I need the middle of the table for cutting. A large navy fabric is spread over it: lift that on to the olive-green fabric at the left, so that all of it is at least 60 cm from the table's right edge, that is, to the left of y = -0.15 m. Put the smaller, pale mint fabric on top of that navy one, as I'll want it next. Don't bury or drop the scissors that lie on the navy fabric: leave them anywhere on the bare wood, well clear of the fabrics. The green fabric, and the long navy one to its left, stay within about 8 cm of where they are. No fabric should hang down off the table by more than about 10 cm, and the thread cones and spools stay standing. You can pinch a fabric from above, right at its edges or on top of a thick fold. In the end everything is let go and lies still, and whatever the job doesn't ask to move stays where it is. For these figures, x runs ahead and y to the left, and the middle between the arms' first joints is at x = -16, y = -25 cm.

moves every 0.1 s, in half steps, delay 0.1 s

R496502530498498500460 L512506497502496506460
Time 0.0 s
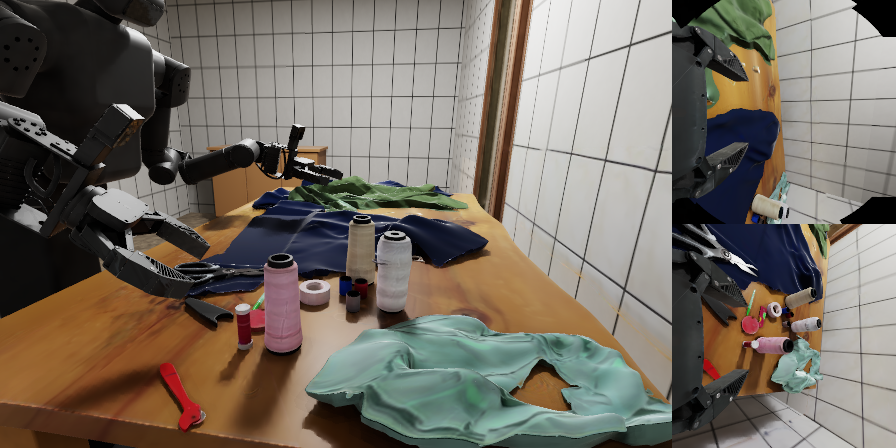C516 R460550353578560516518503402108e338534371 L506543510590523464463499407109e365536529

R489506559498496502460 L522514497505494514460
R486508579500494504460 L530508490505494514460
R491506553500496502470 L522500493502496508460
R491504555500496502485 L522502493502496508474e533500512
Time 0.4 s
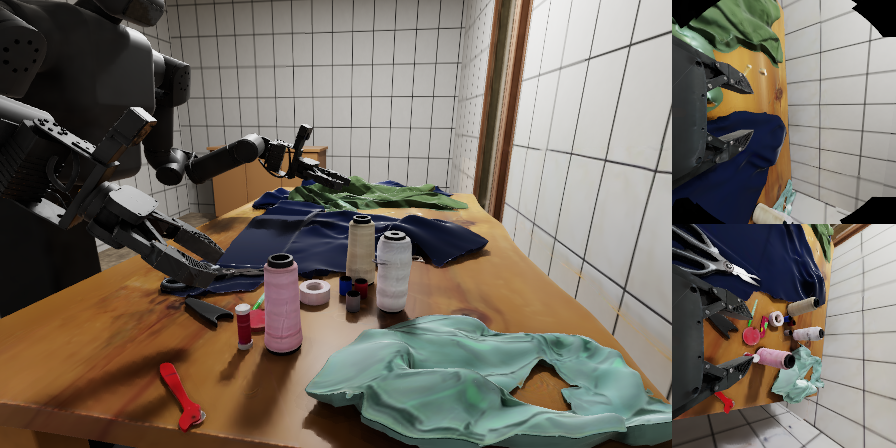C516 R458551365577561517520502402061e335533372 L511546510589533470468498405056e372537530

R487508563498498502493e480488497 L526510495505494512484e543500514
R486506579498494502500e480488495 L530510492505494514494
R487506551498494502500 L520504493503496510500
R489506555500494502500 L520504493502496508500
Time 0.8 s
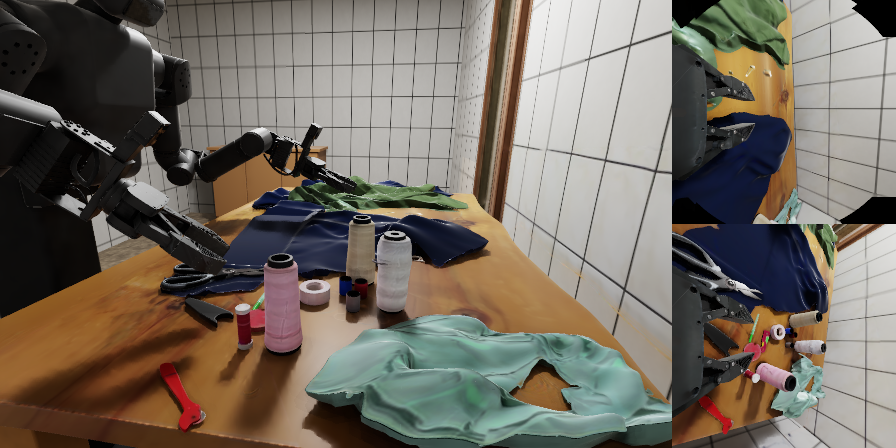C516 R456552377576562518522500403057e332532373 L515549509587542475473499404046e380537530

R487512563 L522512495503494512500
R484512577498494502500 L526514493503494514500
R487510555e495494490 L520506493502496508500
R485516553500496504500e497496488 L516510493503496510500
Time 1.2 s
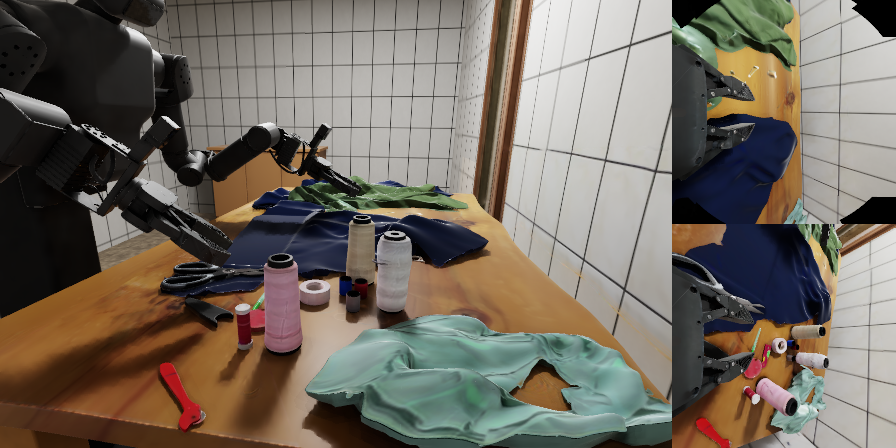C516 R454554388575563519524500403057e331531374 L519551509585549479476499403046e387537529

R483526555498498506500 L516522497503492514500
R480530567500496508500 L520520495503492514500
R485522549500496506500 L514514495503496510500
R488520539 L510510497502496506500e524494503
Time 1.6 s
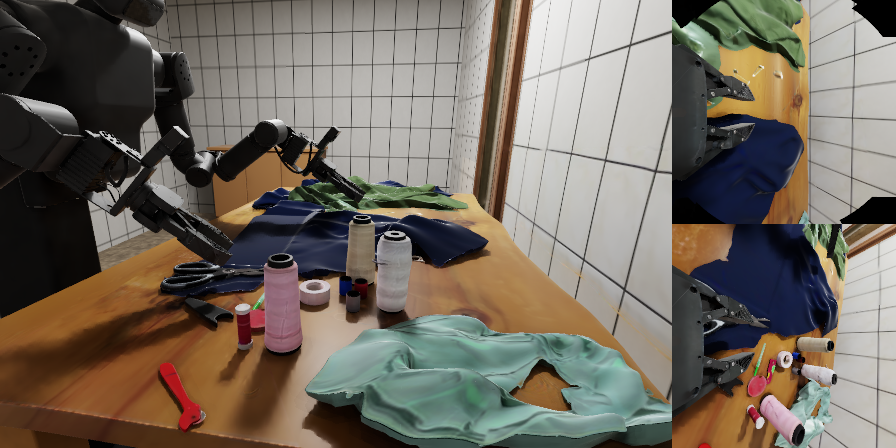C516 R451559398572566519525500403057e330530374 L521556508581557484481499402046e394537526

R490520533498498502500 L508514500502496508500
R486524533500498506500e502498492 L506514498502498508500
R489518527e503500490 L508508498502498506500
R495512516 L504510498
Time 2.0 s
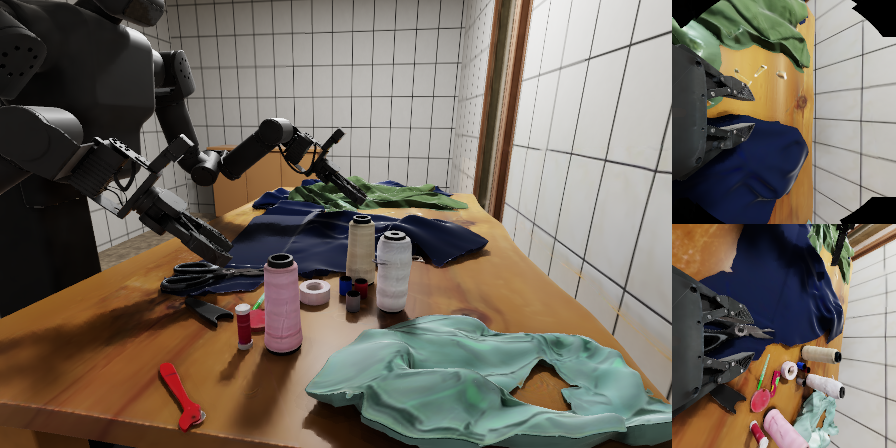C516 R450562403571568519526500403057e329530374 L522559508578561487483500401046e398537526

R493512518498498502500 L504506500500498504500
R493512514 L504506500
R497508512 L504502498500498502500
R499506510 L502506500
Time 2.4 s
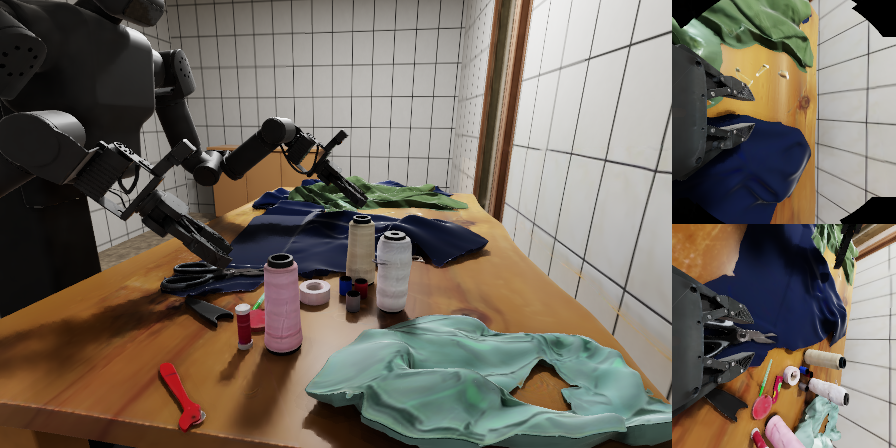C516 R449564406571568519526499404057e330530373 L523560508577563488485500401046e400536526

R497506510 L504504498502498502500e509492514
R495508510500500502500e507500486 L504504500e509492516
R494506506e509500481 L504500502500500502500
hold
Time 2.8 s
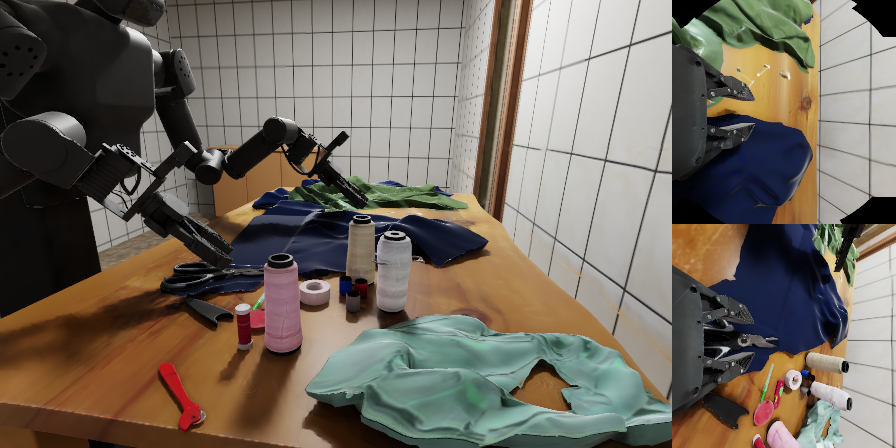C516 R448565408570569519526500404057e330530372 L523561508576564489486501401046e401536527

hold
hold
hold
R504504500
R504510500500498502500
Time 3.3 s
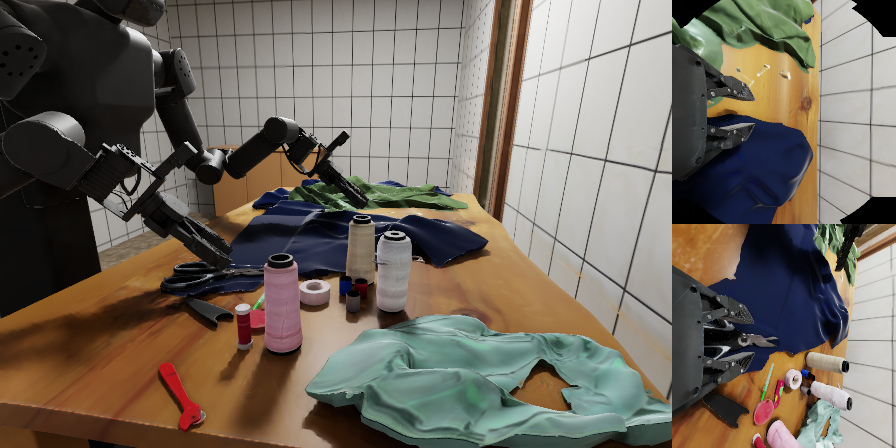C516 R448566408570569519527500404057e330530371 L523561508576564489486500401046e401535527

R504512500
R504510500
R502510502
R502510502500500502500e511502483
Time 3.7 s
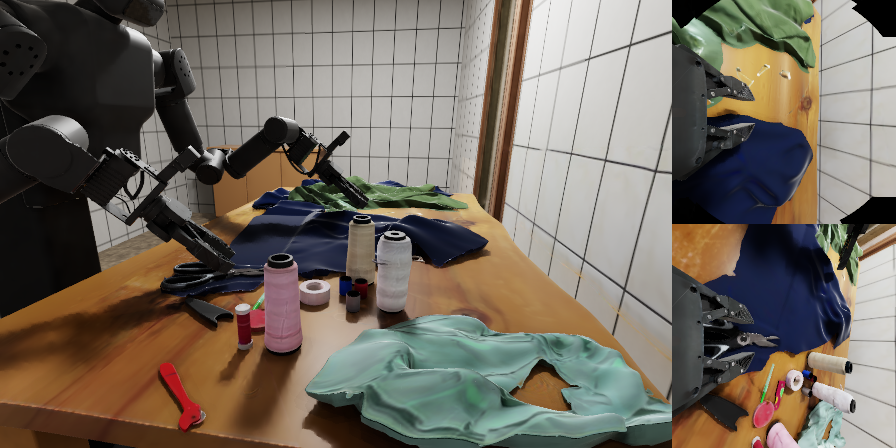C516 R449568408569569519527500404057e332530370 L523561508576564489486500401046e401535527

R500512502e515502481
R504508496
R500510498
R498510500
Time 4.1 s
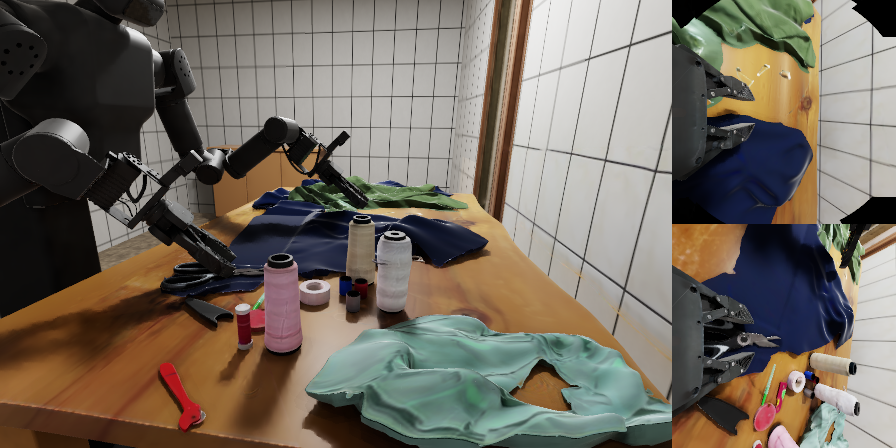C516 R449569408569570519527500404057e332530368 L523561508576564489486500401046e401535527

R494514500
R494514502e503494480
R494516500e503494478
R496514498
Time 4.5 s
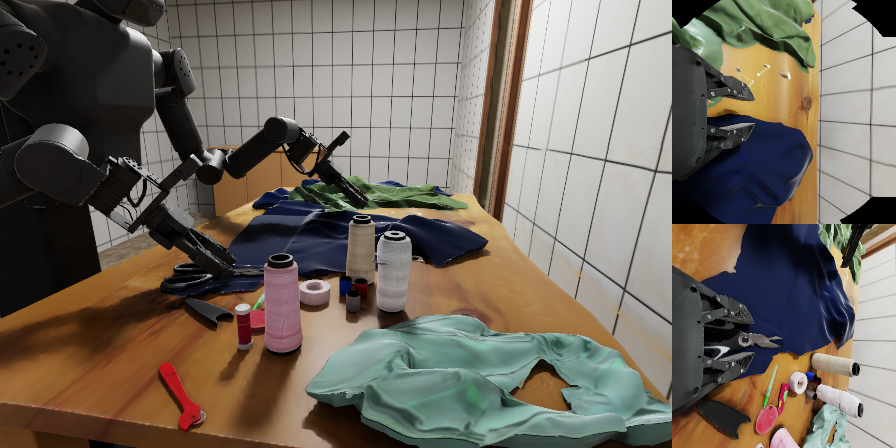C516 R449572408569570519527500404057e332529365 L523561508576564489486500401046e401535527

R494514498
R492518498
R500500500500500500500
R500500500
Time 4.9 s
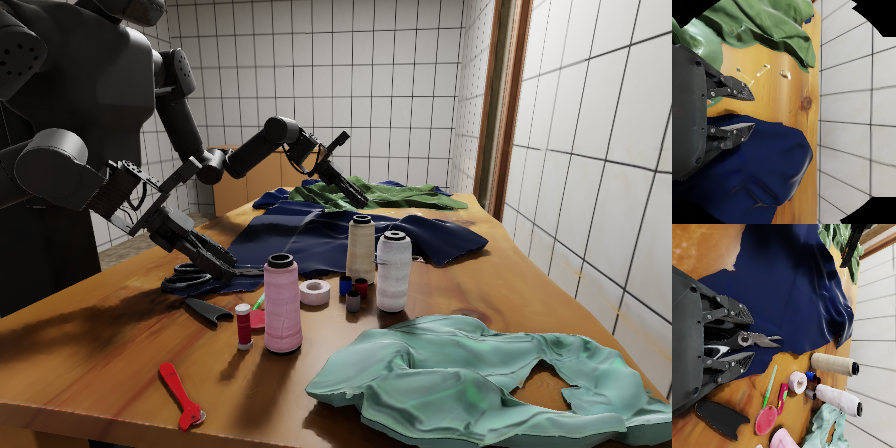C516 R450572408570569519527500404057e332528364 L523561508576564489486500401046e401535527

hold
hold
R498500500500500500460
R498498500500500500460
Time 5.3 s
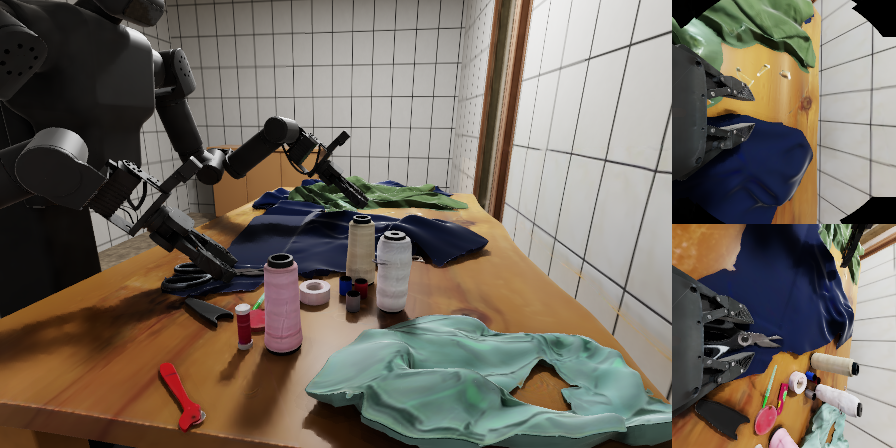C516 R450571408570568520527500404039e332529364 L523561508576564489485500401046e401535527

R498502500500500500460
R496504498500500502471
R496504498500500502471
R496504498498500502471
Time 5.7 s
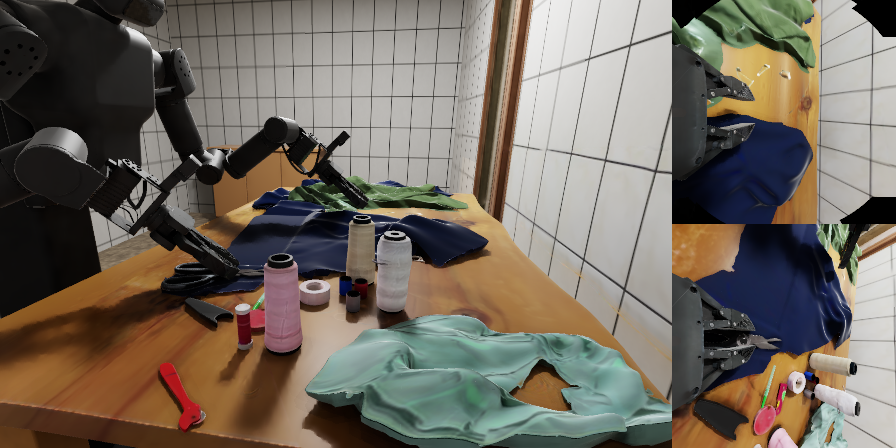C516 R450571408570568520527500404030e332529364 L523561508576564489485500401046e401535527

R498504498
R498504500
R498504500
R498504500
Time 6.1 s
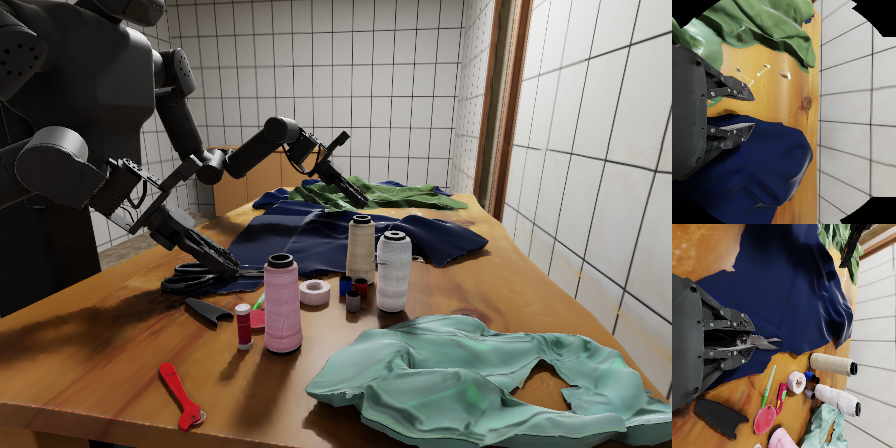C516 R450571408570569519527500404030e332529364 L523561508576564489486500401046e401535527

R500462500502496498490
R502420500502494494490
R530392504505488484490
R551394509507482478490
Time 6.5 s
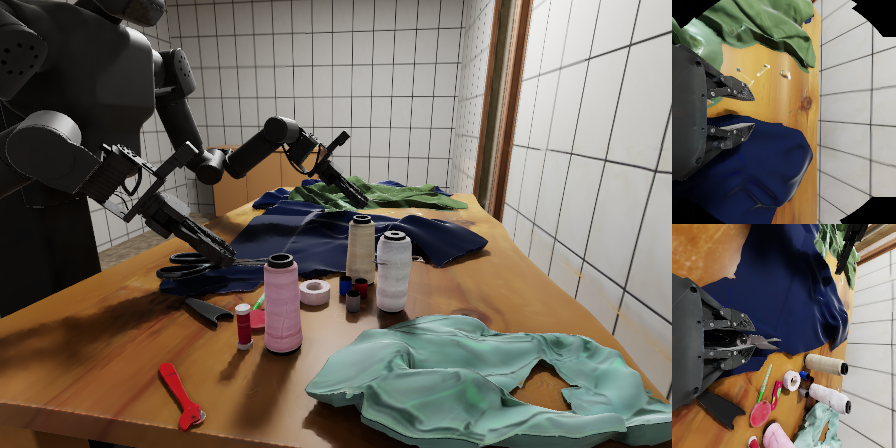C516 R450560409570567525532501405030e335530364 L523561508576564489485500401046e401535527

R538436500503490484490
R516474497500498494490e515500483
R502492504e505498490
R506492498
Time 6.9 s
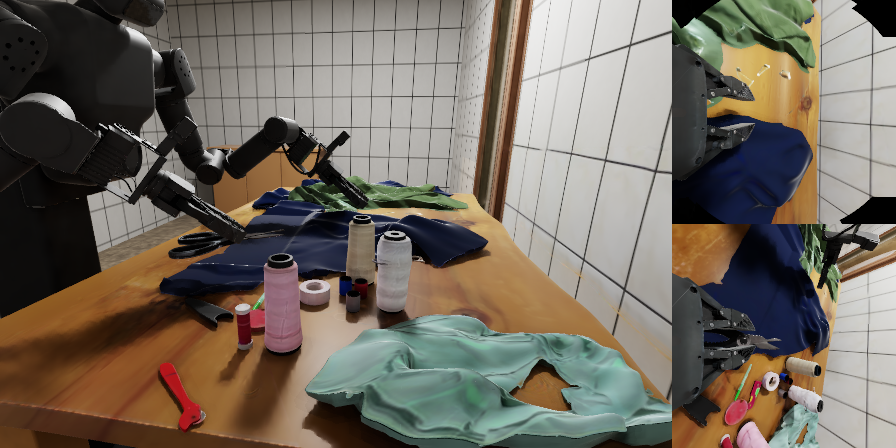C516 R454553409573562529537500407030e339532361 L523561508576564489485500401046e401535527

R504494500
R504494500
R502494502
R500496502
